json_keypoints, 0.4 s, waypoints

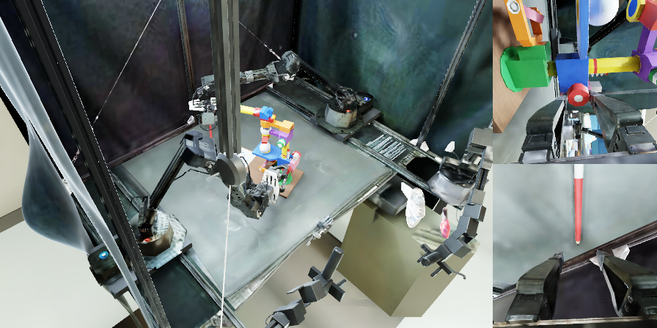R 356 -25 62, 21 -14 -97, 57 82 0, 46. L -112 -15 112, 32 -95 -1, 2 -1 100, 30. Camera -682 661 1017, 54 -46 -71, -66 -75 0
{"right": {"points": [331.4, -7.8, 178.6, 337.3, -51.8, 62.4, 374.9, 2.2, 62.5]}, "left": {"points": [-149.8, 98.7, 113.2, -111.3, -15.3, 136.5, -112.3, -15.0, 87.0]}}

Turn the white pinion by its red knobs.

{"right": {"points": [331.4, -7.8, 178.5, 337.2, -51.9, 62.3, 374.8, 2.2, 62.4]}, "left": {"points": [-147.1, 100.9, 119.0, -106.3, -12.2, 126.3, -112.9, -14.0, 107.5]}}
